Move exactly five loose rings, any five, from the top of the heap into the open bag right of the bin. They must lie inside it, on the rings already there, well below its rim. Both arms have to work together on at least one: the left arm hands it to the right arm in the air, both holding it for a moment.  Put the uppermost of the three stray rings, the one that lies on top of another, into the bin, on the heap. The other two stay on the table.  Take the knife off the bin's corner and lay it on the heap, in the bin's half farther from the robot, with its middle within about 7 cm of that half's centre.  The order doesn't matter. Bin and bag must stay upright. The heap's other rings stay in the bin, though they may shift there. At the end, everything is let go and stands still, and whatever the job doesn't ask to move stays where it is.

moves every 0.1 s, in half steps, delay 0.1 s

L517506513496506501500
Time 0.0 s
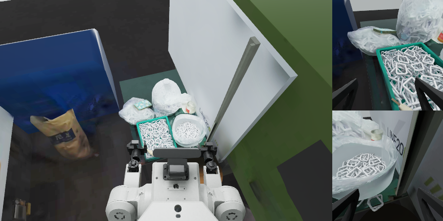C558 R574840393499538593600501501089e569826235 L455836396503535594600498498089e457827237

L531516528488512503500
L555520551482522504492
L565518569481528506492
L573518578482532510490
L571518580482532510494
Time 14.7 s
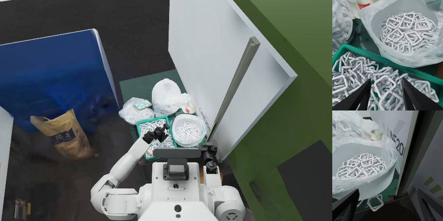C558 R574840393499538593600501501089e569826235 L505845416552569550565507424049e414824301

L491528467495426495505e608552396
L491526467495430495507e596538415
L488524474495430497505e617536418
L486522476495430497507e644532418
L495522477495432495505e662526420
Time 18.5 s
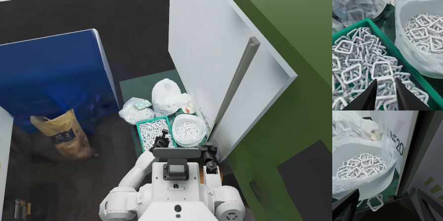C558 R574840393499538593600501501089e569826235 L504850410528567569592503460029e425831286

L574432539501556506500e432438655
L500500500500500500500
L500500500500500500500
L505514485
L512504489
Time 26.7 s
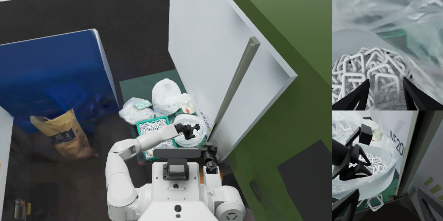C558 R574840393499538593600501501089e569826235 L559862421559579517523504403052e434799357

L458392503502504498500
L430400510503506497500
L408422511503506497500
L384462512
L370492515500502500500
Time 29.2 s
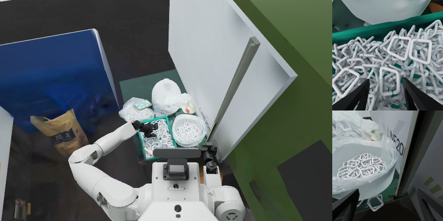C558 R574840393499538593600501501089e569826235 L485861423565576509509505400052e386782338

L501534494498500500469
L501520494498500500469
L498510500500498500482
L497508497500500500487
L497508497500500502487
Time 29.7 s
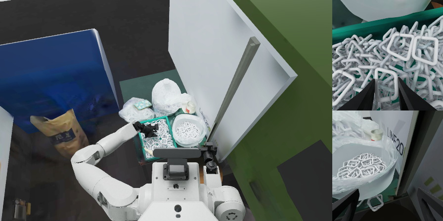C558 R574840393499538593600501501089e569826235 L486865423566575509508505400035e388784338

L495510497498498502487
L497508497
L497506497
L498506498
L498506498
L498504498
L498504498
L498504498
L498504498
L502476500
L506450499
L533420503502502502490
L560396513
L587386521505504497490
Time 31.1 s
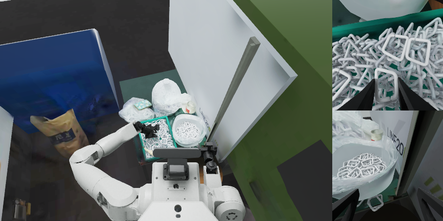C558 R574840393499538593600501501089e569826235 L487861420562578508510502401035e387783339

L603386522505504495490
L614412522e554510547
L618434523502504498490e569520550
L627462525
L630480522
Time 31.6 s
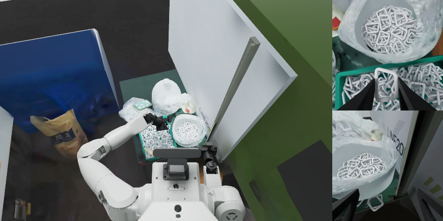C558 R574840393499538593600501501089e569826235 L510842427561578510510504401035e398784349

L627484527502504500490
L625480529
L620494532
L611518526
L582550516
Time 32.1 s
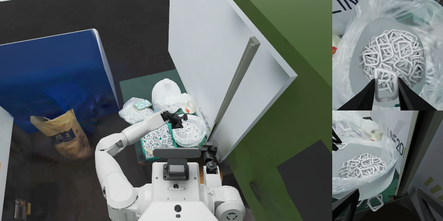C558 R574840393499538593600501501089e569826235 L537845433560579509510504401035e420789359

L560574503
L533572499e550538487
L518556500e536532486
L514522499499502496515
L511496504501502496515
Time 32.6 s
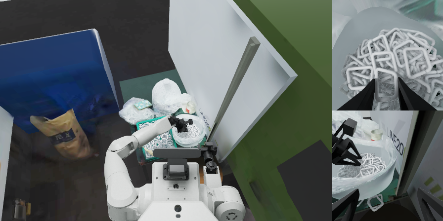C558 R574840393499538593600501501089e569826235 L547864433559580508509504400036e434797359

L508482510503500495511
L508482510
L507480511
L507478511
L505478511
L507478511
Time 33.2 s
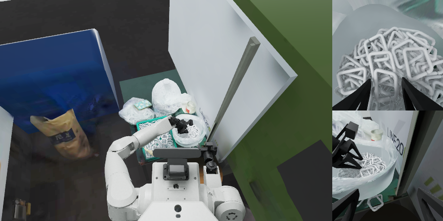C558 R574840393499538593600501501089e569826235 L547865432560580508509503400048e435797359

L506484507
L505492503
L502494502
L500494502
L500496502
hold
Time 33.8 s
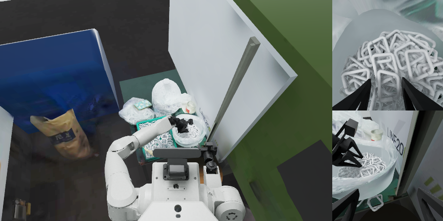C558 R574840393499538593600501501089e569826235 L547864433561579508509504400048e434797359

hold
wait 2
L492476500500492498500
L484452500500482498500
L468426495501470494500
L455418492501462494500
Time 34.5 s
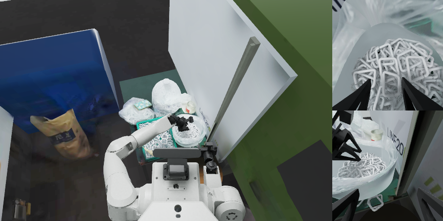C558 R574840393499538593600501501089e569826235 L547854435562577516518506402048e431798357

L430440473498460492500
L414460464500458492500
L397498452499458494505
L389520443499458494505
L379526443501456494500e425544377
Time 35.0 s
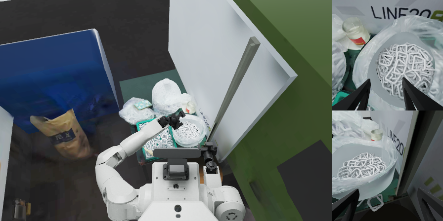C558 R574840393499538593600501501089e569826235 L530836434558571541552507415050e416805342

L366526444501452494500e422536372
L359528450499448496500e432534372
L357536456498444498500e449534374
L364546459496440501500e469536380
L368554458494438501500e484538385
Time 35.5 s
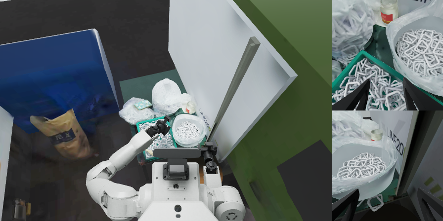C558 R574840393499538593600501501089e569826235 L504839429541568560579506439051e405813320

L370558460492436500500e496536392
L370560462490436500500e505534403
L381560465490438500505e517534412
L402558467492446500505e530536424
L455564471493472497500
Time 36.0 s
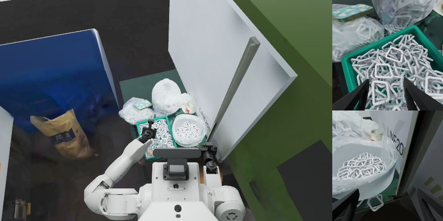C558 R574840393499538593600501501089e569826235 L472848425505570571599507487054e405819301

L487566480495490497500
L495544489
L497516495
L500504498
hold
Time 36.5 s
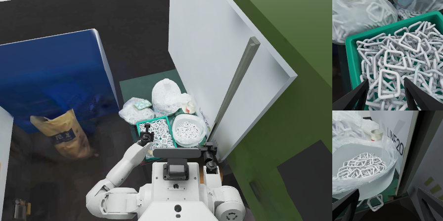C558 R574840393499538593600501501089e569826235 L468857422499572569600505495055e407822295

L502502498
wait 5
L502520500
L504538499500502500500
L502544500
L502546498
L498524502500500500469
L498510502500500500469
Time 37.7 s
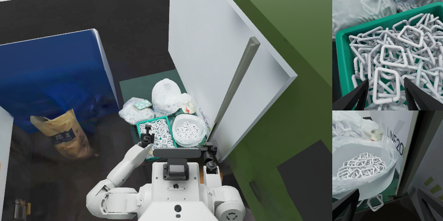C558 R574840393499538593600501501089e569826235 L469864422500571570600505494049e408822294

L498506500498500500482
L500504498498500500486
L500504500500500498486
L500504500500500498486
L500504498
hold
L506478501500514500490
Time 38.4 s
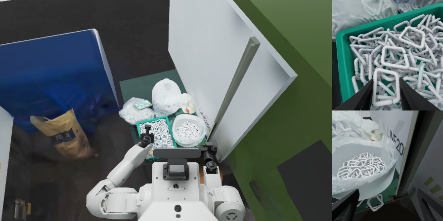C558 R574840393499538593600501501089e569826235 L469864422500571571600505495040e407822295

L512452499500528500490
L537438502500542502490
L555422516507548503490
L574418528509550502490e455446584
L584422528509550502490e465446592
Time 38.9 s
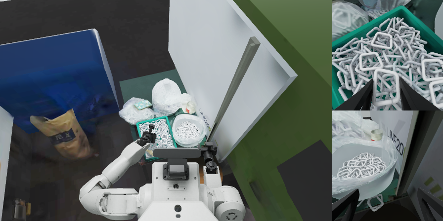C558 R574840393499538593600501501089e569826235 L480856421524572565593502463040e398815302

L594424526509554502490e477444599
L602422526508560500490e485440608
L616428523506562501490e502442618
L624434521505562505490e518442627
L640448513500564508490e541446636
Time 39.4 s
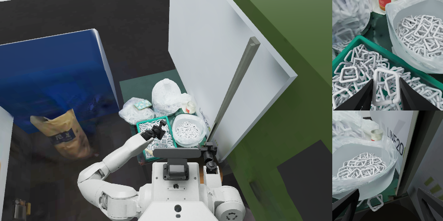C558 R574840393499538593600501501089e569826235 L501845422547570553573502432040e396806320

L659460507498566511490e564448648
L679466503497568513490e587446657
L688470498495568515490e604440663
L685494503498566517490e617442656
L684516506500562516490e632444649
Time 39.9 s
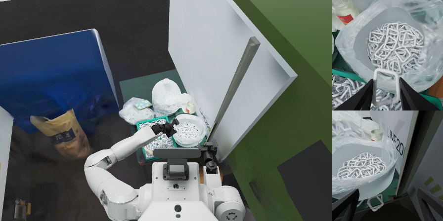C558 R574840393499538593600501501089e569826235 L521843421558574534549502413040e403800338

L656554512501546514490e628470613
L629584516504532509490e622494575
L586586516505518505490e591510539
L546582506503508503490e558518512
L515544501500500502515
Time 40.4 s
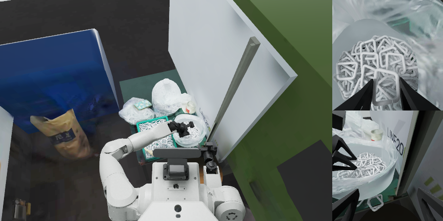C558 R574840393499538593600501501089e569826235 L548858422559579517523504403040e425797356

L499516504500498500515
L497500507502500500512
L500494508
L501492506
L501492506
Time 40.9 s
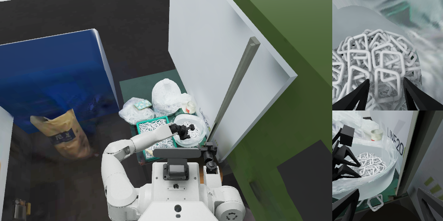C558 R574840393499538593600501501089e569826235 L549864421558579516523503403053e427799355

L501492506
L501494504
L501496504
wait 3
L491476498500502498500
L485454495500506498500
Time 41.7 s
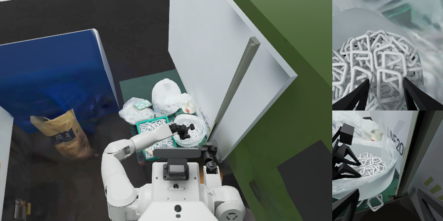C558 R574840393499538593600501501089e569826235 L549863422559579517523504403053e426798355

L471422498502510500500
L460404505502512500500
L436410506502514498500
L414426511503514497500
L392464514502514500500
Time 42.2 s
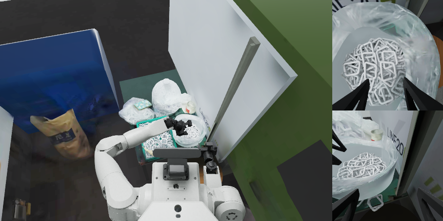C558 R574840393499538593600501501089e569826235 L541843420563577510511503401053e415788358

L381492519502512502500
L378508515500512502500
L382508514500512500500
L383516518500512500500e447484467
L385516526500512500500e456490469
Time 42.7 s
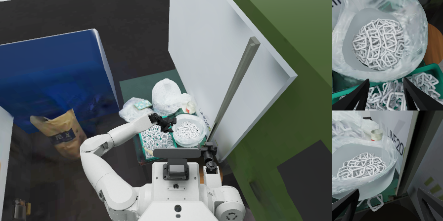C558 R574840393499538593600501501089e569826235 L514840423565576501496504400053e398778353

L391526527500510498500
L393538524498510498500
L394544522498512500500
L395544524498512500500
L399540525498512500500
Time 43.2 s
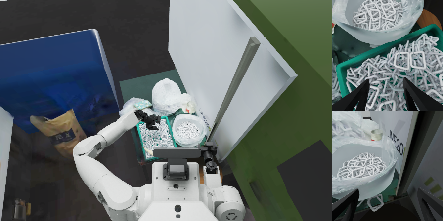C558 R574840393499538593600501501089e569826235 L488846430566575493484505401053e391776349

L403542524500510500500
L434548517500506500500e511524493
L463556508e520532496
L492546494
L509530484
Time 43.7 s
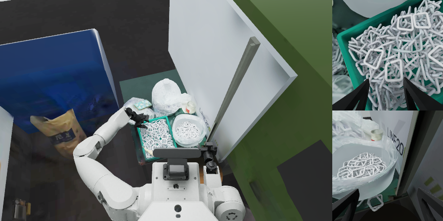C558 R574840393499538593600501501089e569826235 L469855436565575491479506402053e392778347

L512508491
L505502497
hold
hold
L502518500
L504536499500498500500
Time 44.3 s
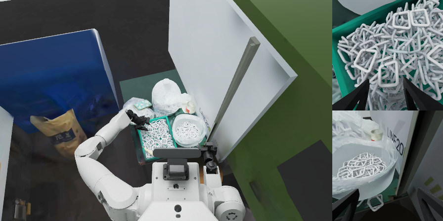C558 R574840393499538593600501501089e569826235 L470859434565575488478504403053e393780347

L505544497
L505548493
L502534491498500500471
L501518494498500500471
L500510500500498500483
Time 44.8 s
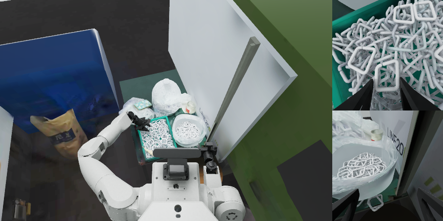C558 R574840393499538593600501501089e569826235 L471865434566574489478505403039e396783348

L501508496498500500486
L499508496498500500486
L499508496498500500486
L499508496
L499506496
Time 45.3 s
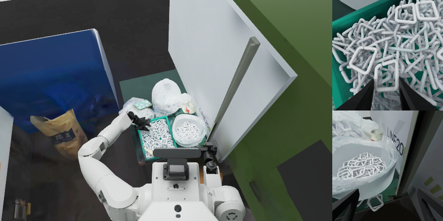C558 R574840393499538593600501501089e570826234 L471865434566574489478505402038e396783348

L501504496
L499504496
L499504496
L502504498
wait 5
R474492494498488500500 L501478496500500498490
R450484489498474500500 L503456493499500494490
R417474486496460501495 L508432474500502490490
R407474486496452499495 L507416459501502487490
R398476494496448499494 L510416444501500487490
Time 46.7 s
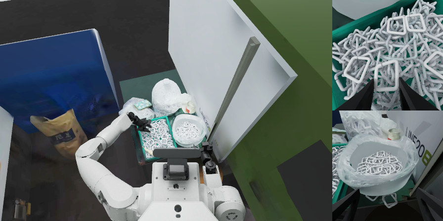C558 R563838391484540590599503517087e575826234 L474861430568572486477503403038e393782346

R396478503495448497500 L512426436500500490490
R397480515497450497494 L516434425499502488490
R398484521499450496500 L520434424499502488490e453490445
R399494523497450497494 L518436426499502488490e457492446
R399492525497448497500 L519438428499500488490
